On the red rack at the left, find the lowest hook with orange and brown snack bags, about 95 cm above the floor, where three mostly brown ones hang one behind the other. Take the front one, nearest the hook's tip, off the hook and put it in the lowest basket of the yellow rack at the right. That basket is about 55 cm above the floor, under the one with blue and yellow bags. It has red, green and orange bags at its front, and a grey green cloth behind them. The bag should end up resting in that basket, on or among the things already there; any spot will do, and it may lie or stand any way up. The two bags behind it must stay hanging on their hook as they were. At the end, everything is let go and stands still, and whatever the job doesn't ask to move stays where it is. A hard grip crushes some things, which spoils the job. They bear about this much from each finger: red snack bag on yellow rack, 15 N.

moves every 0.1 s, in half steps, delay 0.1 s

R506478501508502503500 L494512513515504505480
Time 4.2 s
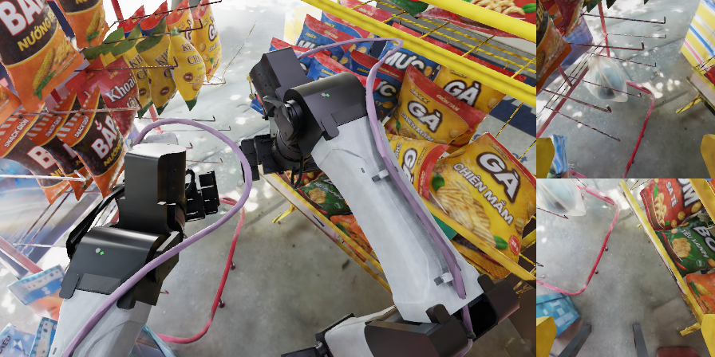C550 R504608345491587548598499521095 L457608334480554582597501523094

R513456504515504507500 L489522527531508509480
R520434503523504510500 L483518530545510512489
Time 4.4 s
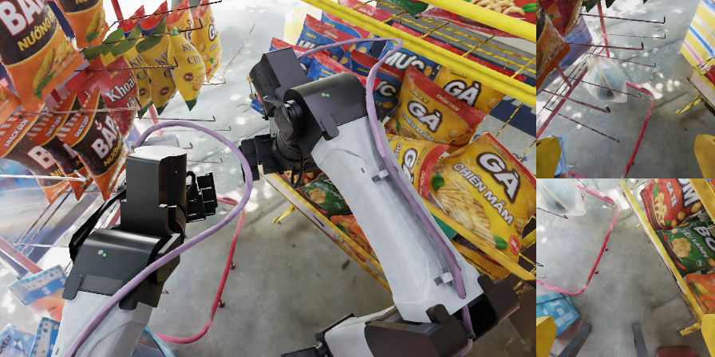C550 R505608345491587548598499520095 L456614335480552583598502522075

R524416502528506513500 L480486535558510514500
R527410496532506514500 L478450535569510514500
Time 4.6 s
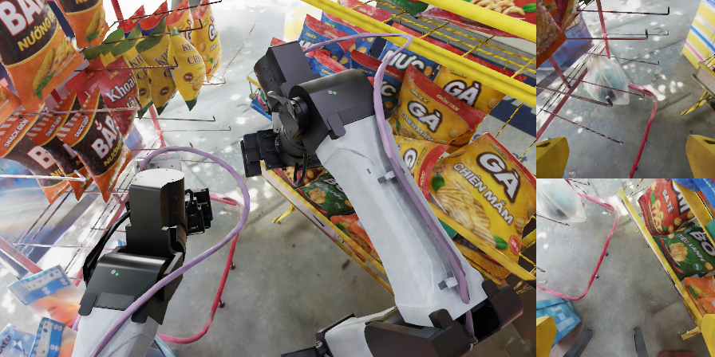C550 R506604346490585552598500519095 L455619336480548585598503521075

R525410494532504514500 L477434530572510516500
R526416492531504511500 L472424522572508516500
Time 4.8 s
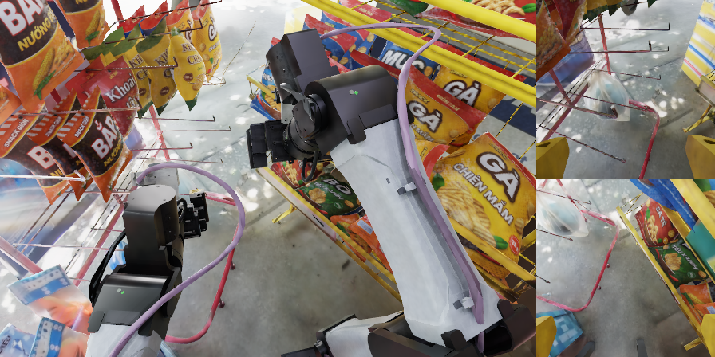C550 R508598346489580558599502517095 L452620337480536591598503521075

R524416492531504511500 L471420513570508516500
R524416490531504509500 L468418507566508515500
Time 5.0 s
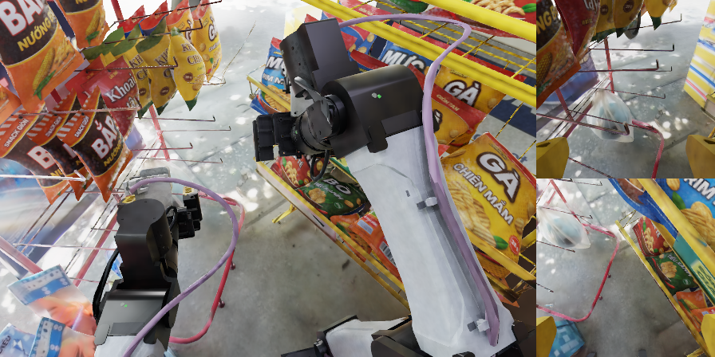C550 R510592345487576564599503515095 L449619339479523595598502521075

R526414488531504509500 L465416500564510517500
R527414484531504509500 L465418494560510516500
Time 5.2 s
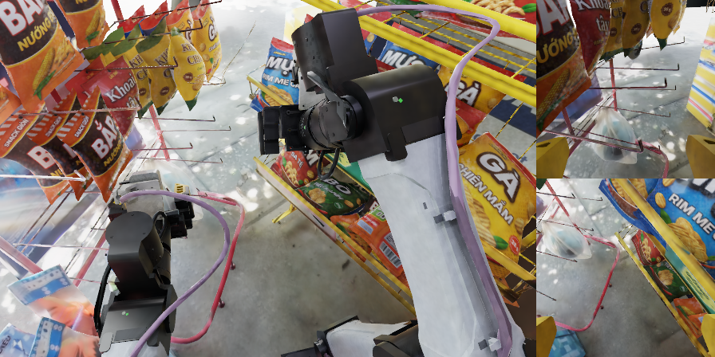C550 R512586344487571569599505514095 L445617339478511597597501522075

R528414480531506509500 L465420490556512516500
R519440485523502506500 L465428490550516515500
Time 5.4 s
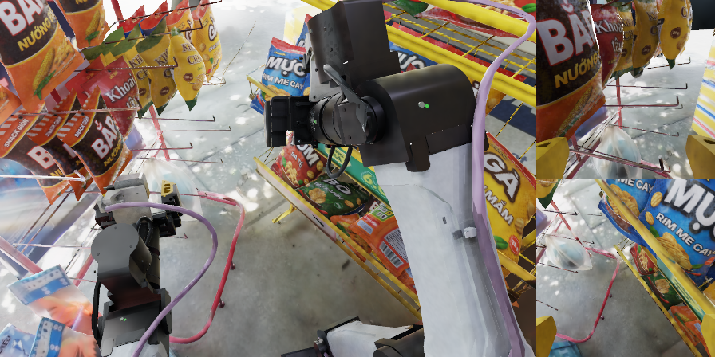C550 R515580343487566574599506513095 L440614339476498597597501524075

R510462490515500505500 L461440491545518512500
R505482497508500501500 L461454493535522508500
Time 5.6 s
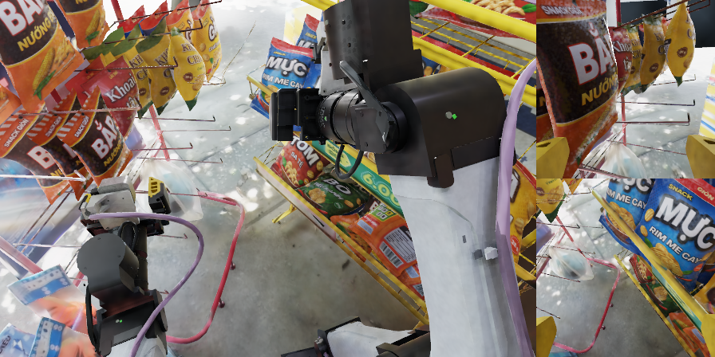C550 R517576342487561578599507512095 L433611338476487596597501524075

R500488502506500501500 L468458495529524507500
R497488504 L485458495525524508500
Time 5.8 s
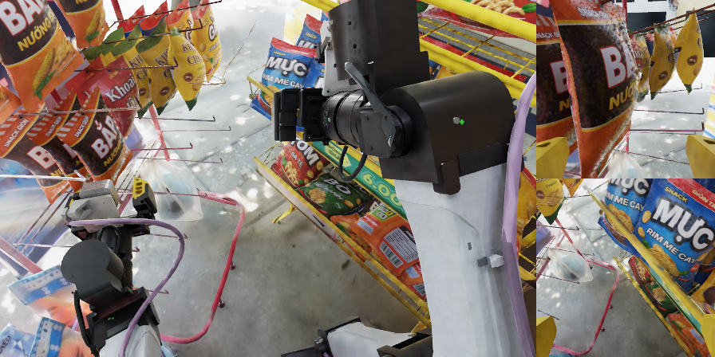C550 R517576341487561578599507512095 L427611338478483596598498522075

R497488504 L494466497521522508500
R499488504 L501468496517520507500
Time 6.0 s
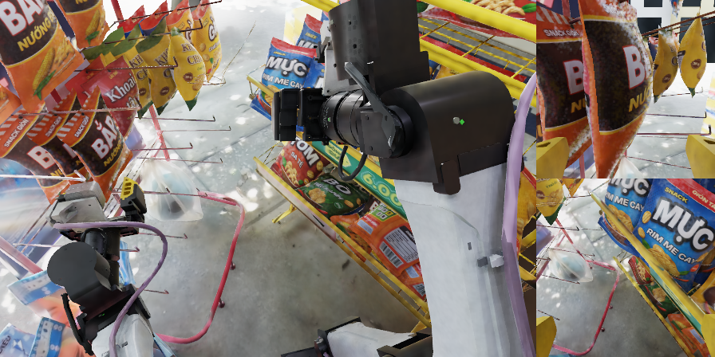C550 R517575342487560579599507512095 L424611339482480596598497518075

R500490502 L496476497513516506500
R500492502 L494480497509514506500
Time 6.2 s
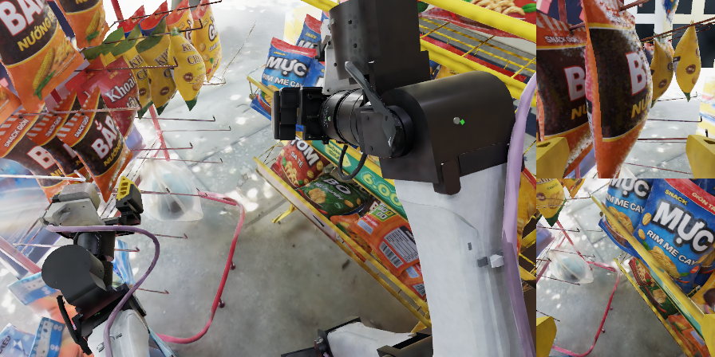C550 R517575342487560579599507512095 L424611339484479596599497515075

R500496500 L494482499507512505500
L494480499507510505500
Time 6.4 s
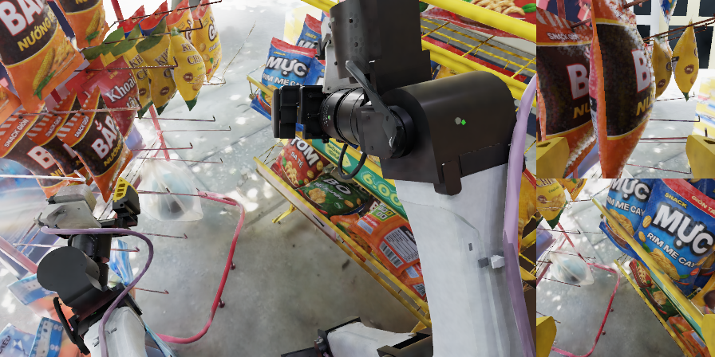C550 R517574342486559580599507512095 L422612339487479597599496512075

L492478499507508505500
L490476500507508505500
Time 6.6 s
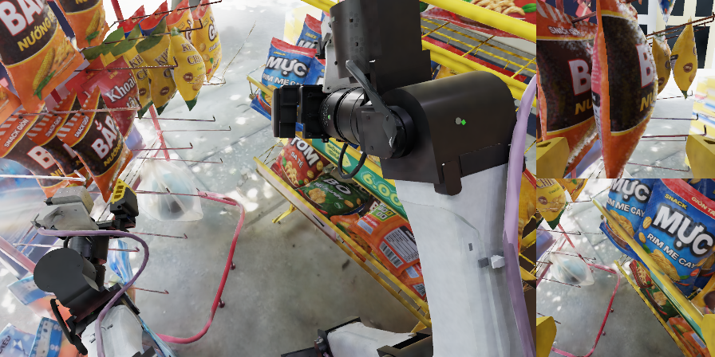C550 R517574342486559580599507512095 L421613339489479597599495511075

L492474499507506507500
L496470499507504507500
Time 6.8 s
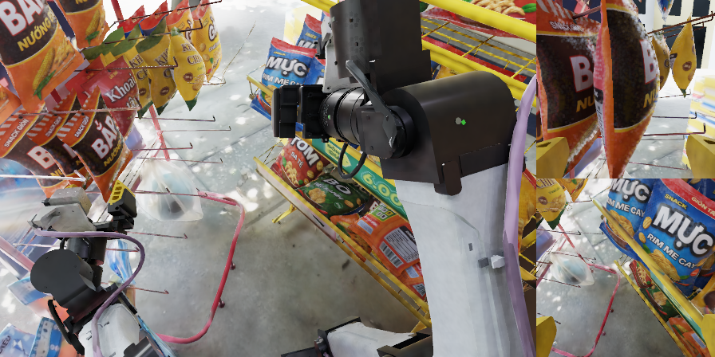C550 R517574342486559580599507512095 L421613339490479597599495509075

L500470498507504507500
L500470498507502507500
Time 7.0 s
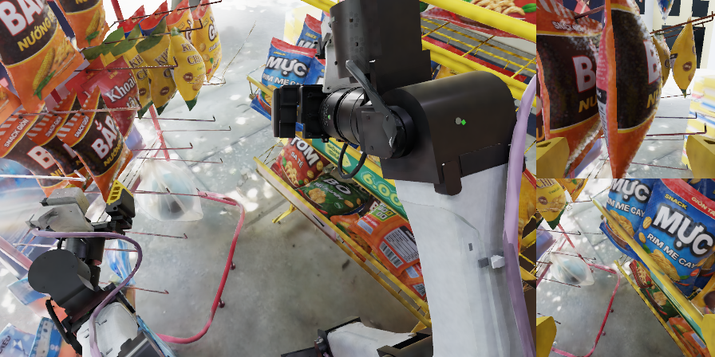C550 R517574342486559580599507512095 L421613339490479597599495509075

L498472498507500507500
L498474500507500507500
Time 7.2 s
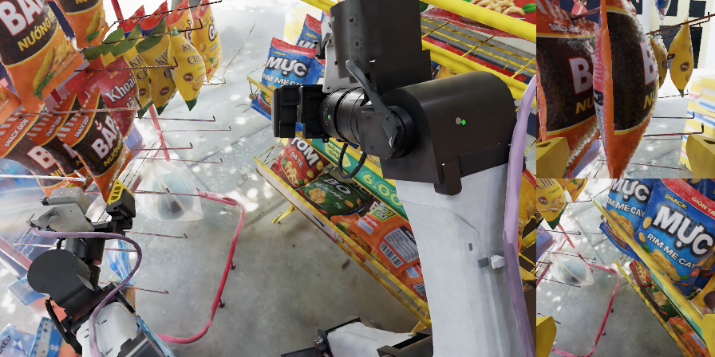C550 R517574342486559580599507512095 L421613339491479597600495508075

L498476500507500505500
L498486500
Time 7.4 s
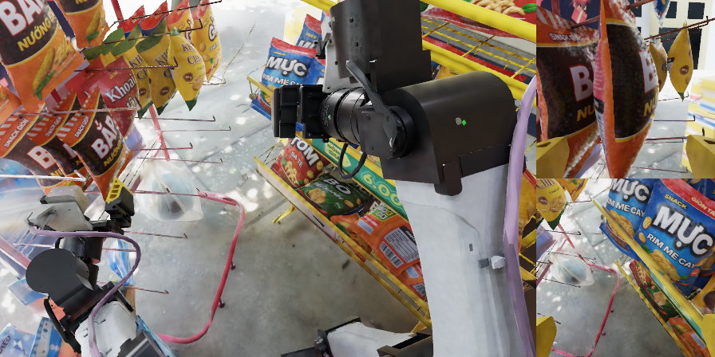C550 R517574342486559580599507512095 L421611339492477597600497508075

L498496500
hold
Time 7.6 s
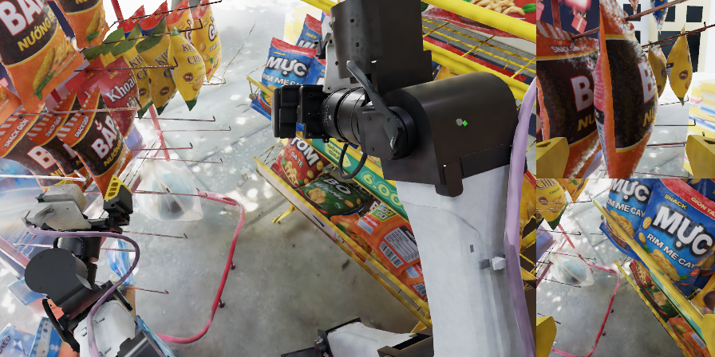C550 R517574342486559580599507512095 L421609339492475597600498508075

hold
hold
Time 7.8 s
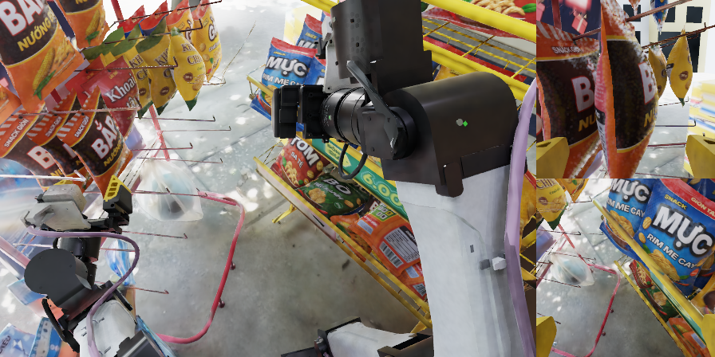C550 R517574342486559580599507512095 L421609339492475597600498508075

L497498530
L494494560
L497494575
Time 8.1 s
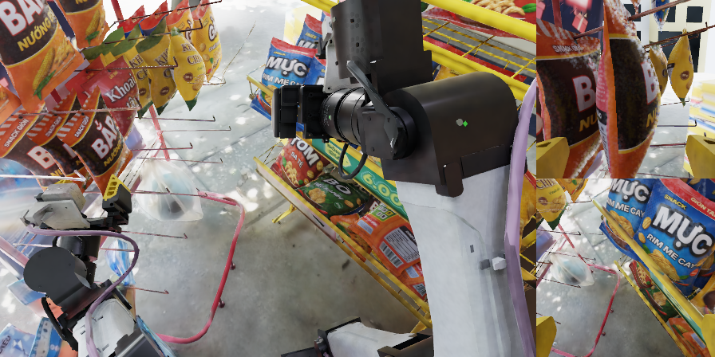C550 R517574342486559580599507512095 L420609341493475597600497507075

L502496569
L508496538500494498500
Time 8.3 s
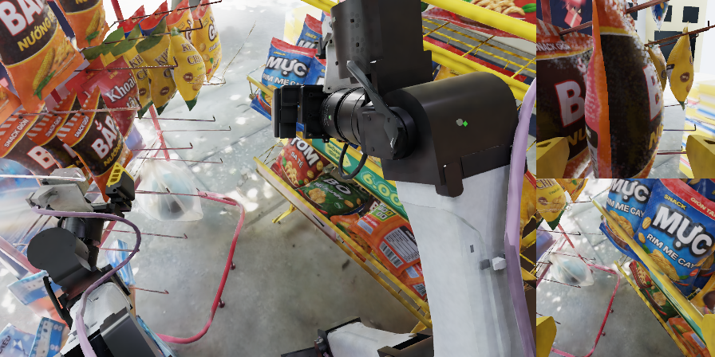C550 R517574342486559580599507512095 L420609348494476597600496505075

L510494514501496492500
L516494499500498486500
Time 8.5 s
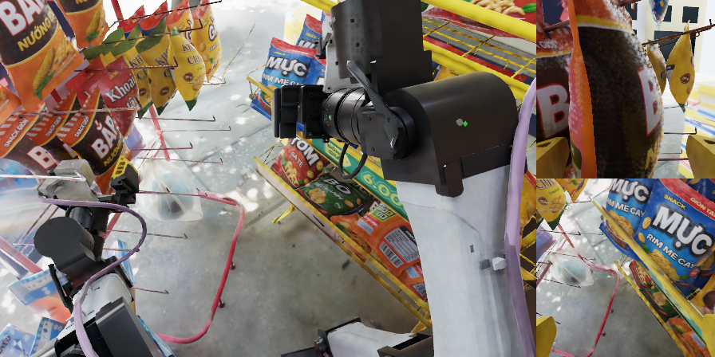C550 R517574342486559580599507512095 L421609351494476597600495505075

L526492492501500480500
L521492510502502478500
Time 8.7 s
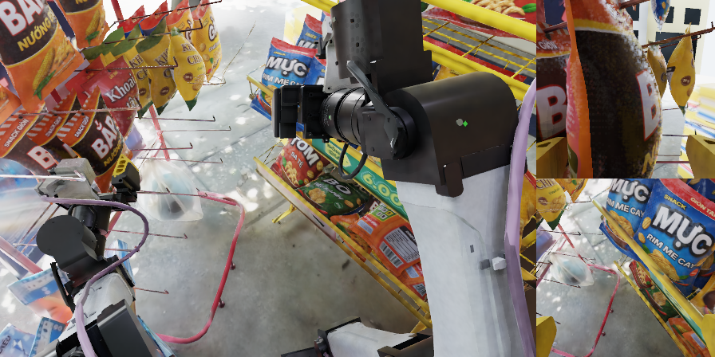C550 R517574342486559580599507512095 L422608351493475597600493505075

L510502526499502480500
L497514532495500483500
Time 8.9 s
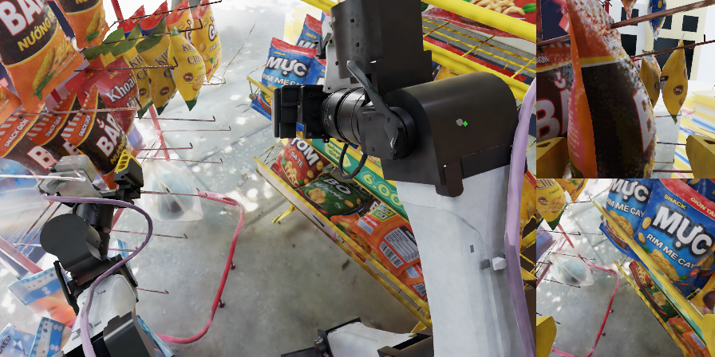C550 R517574342486559580599507512095 L424605351494474596599489504075

L494510534496500487500
L499506528498500489500
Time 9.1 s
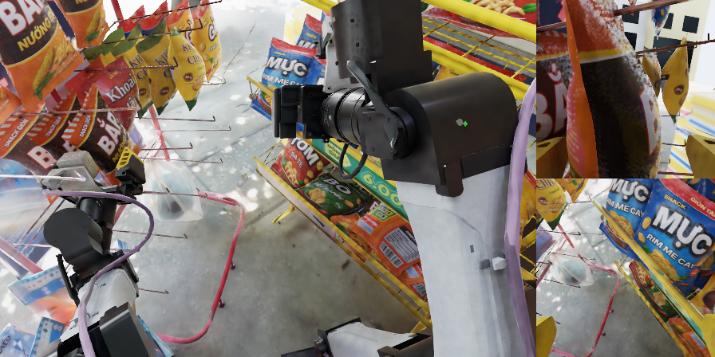C550 R517574342486559580599507512095 L423607354493475597599485504075

L504504527497500491500
L504504525499500494500
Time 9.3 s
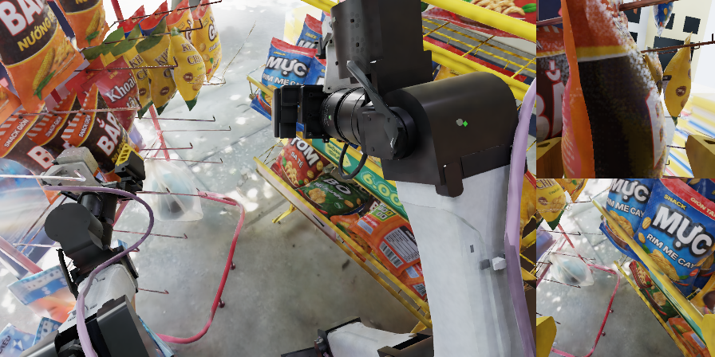C550 R517574342486559580599507512095 L423607355493475597599484503075

L503502519
L501504516
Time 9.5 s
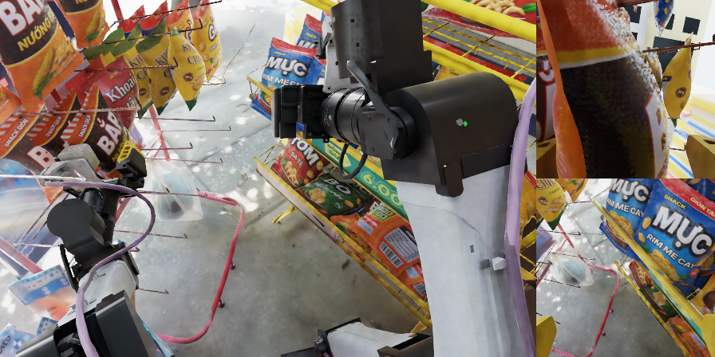C550 R517574342486559580599507512095 L423607357493476597598482503075

L503502509498498498495
L505500507500498500495
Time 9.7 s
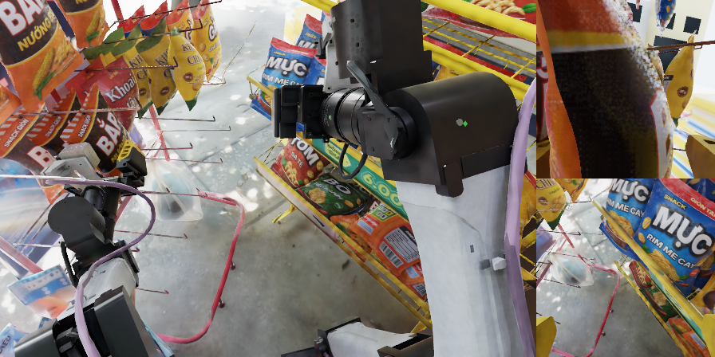C550 R517574342486559580599507512095 L423607358492476597598482503074

L505500505500500500494
L505500505500500500494
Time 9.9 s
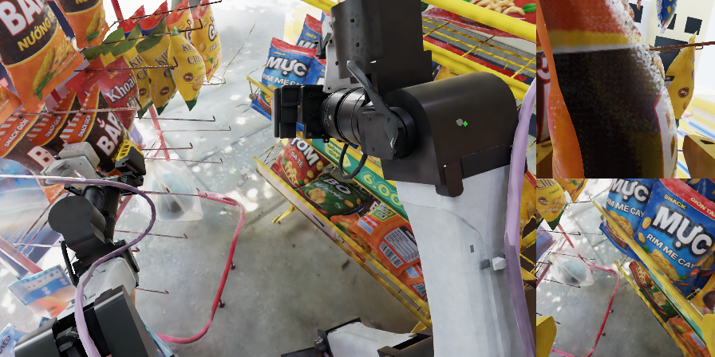C550 R517574342486559580599507512095 L423607358492476597598482504070

L505500505500500500494
L504502503498500500494
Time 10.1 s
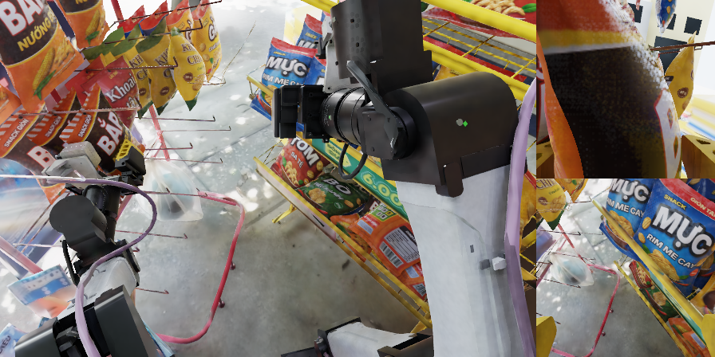C550 R517574342486559580599507512095 L424607358492476597598481504066

L502502502498500500494
L500502500498500500495
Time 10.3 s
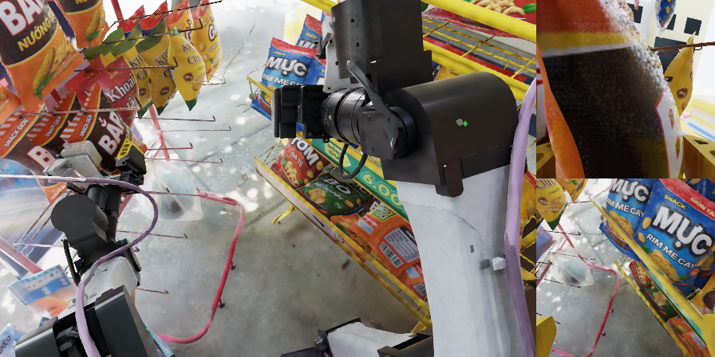C550 R517574342486559580599507512095 L424607359492476597598481504065

L500502500498500500495
L505496497500500500507
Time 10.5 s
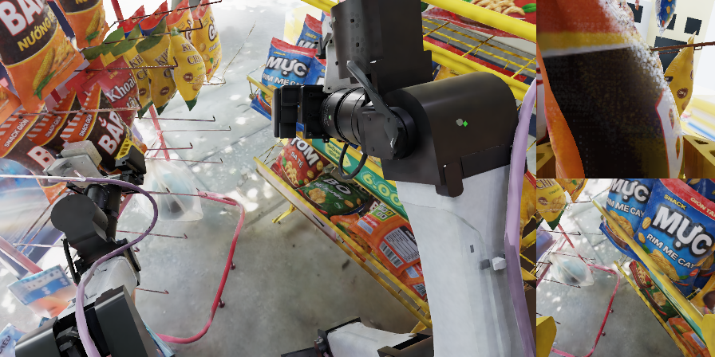C550 R517574342486559580599507512095 L424607359492476597598481504065

L509490493
L509490493
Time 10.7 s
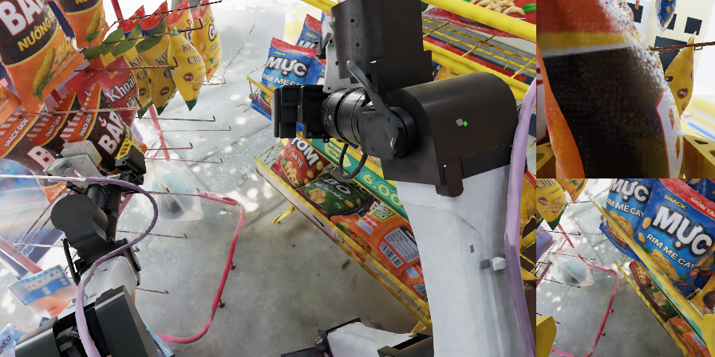C550 R517574342486559580599507512095 L424607359491476597598481504065

L507492493
L505492495
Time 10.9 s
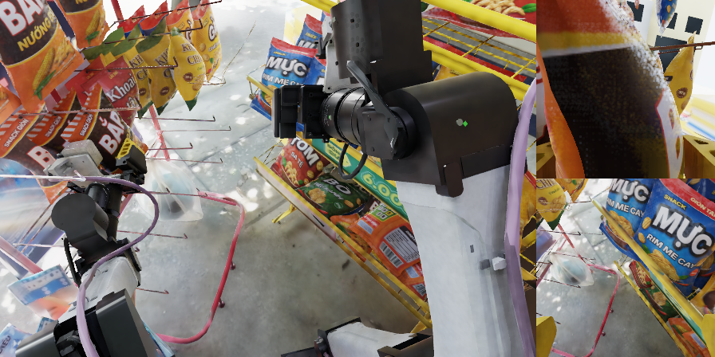C550 R517574342486559580599507512095 L424607359491477597598480504065

L505492495
L505492495
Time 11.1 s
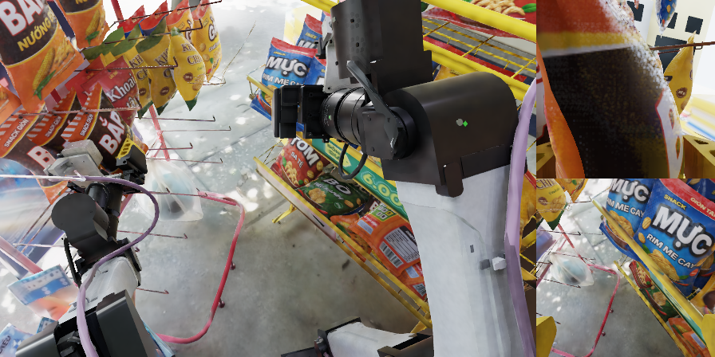C550 R517574342486559580599507512095 L424607359491477597598480504065

L505492495
L503492494
L503492494
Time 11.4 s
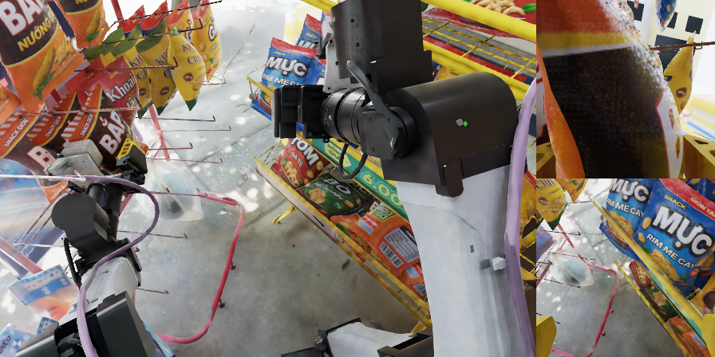C550 R517574342486559580599507512095 L425606358491477597598480504065

L503494496
hold
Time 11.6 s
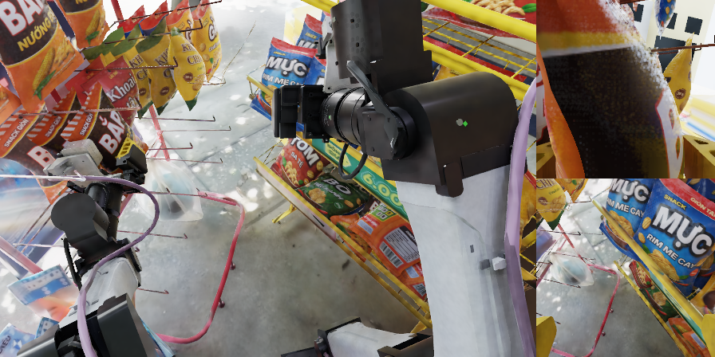C550 R517574342486559580599507512095 L425606358492476597598481504065

hold
hold
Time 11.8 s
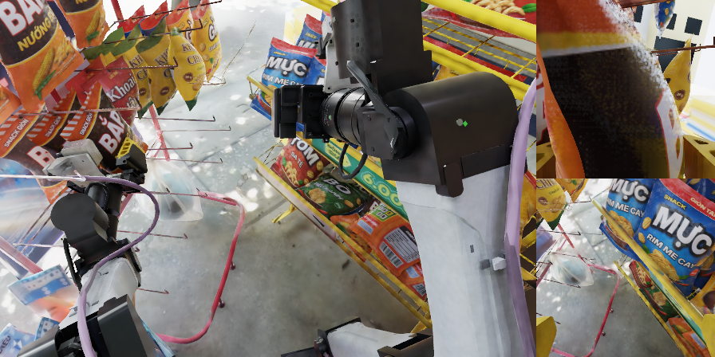C550 R517574342486559580599507512095 L425605358492476597598481504065

hold
L525500494496504487500
L551496488494510475500
L574494480490514466500
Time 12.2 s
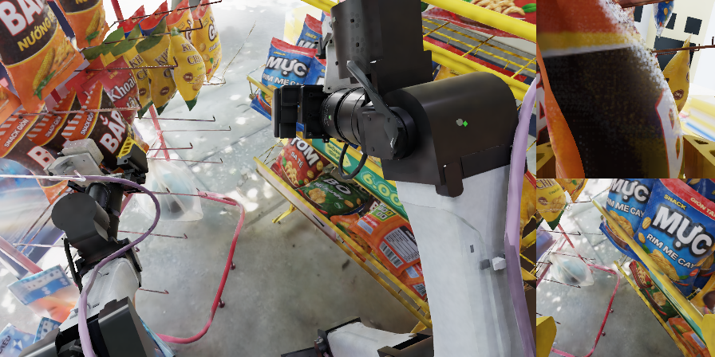C550 R517574342486559580599507512095 L427605358493476597598480502065

L577502477487516459500
L545522487483508467500
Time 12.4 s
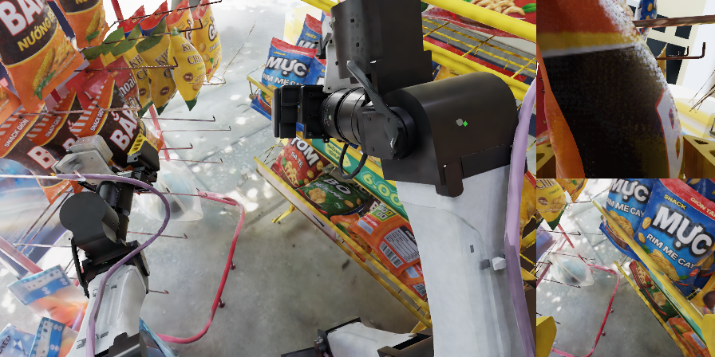C550 R517574342486559580599507512095 L435600355497475597597475496065

L540534491476506463500
L544540489470508462500
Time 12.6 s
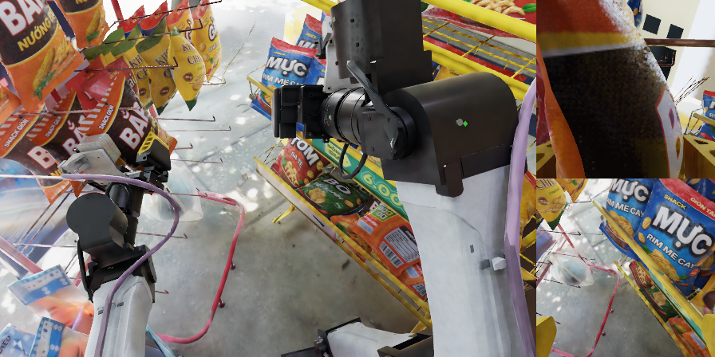C550 R517574342486559580599507512095 L440598353499476597595469493065

L536534490475506469500
L543518483477506470500
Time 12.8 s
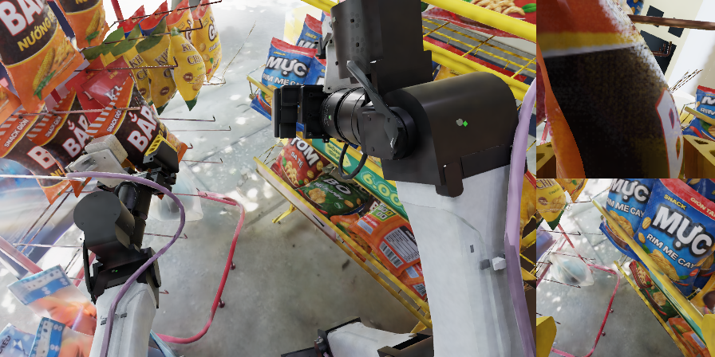C550 R517574342486559580599507512095 L445599352501481598592462491065

L545514485475506469500
L540510489478506474500
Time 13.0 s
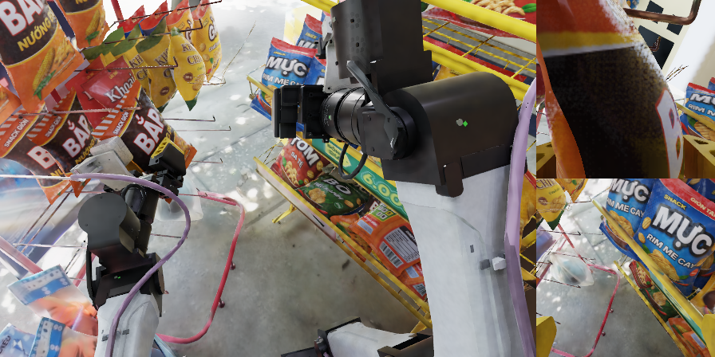C550 R517574342486559580599507512095 L449599350502484599590457491065

L539496488481506479500
L534494490481504479500
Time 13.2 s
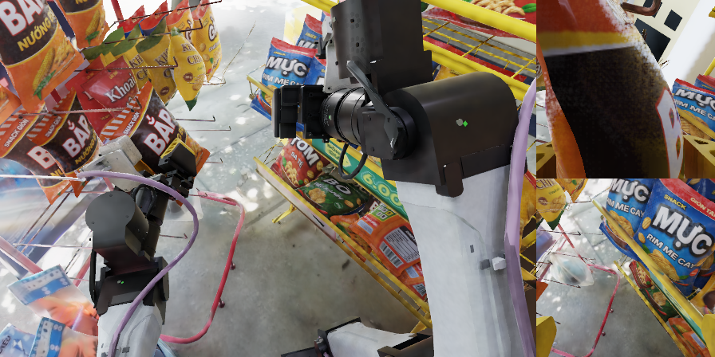C550 R517574342486559580599507512095 L454598348505487599587452489065

L538484492485504479500
L538476492493504483500
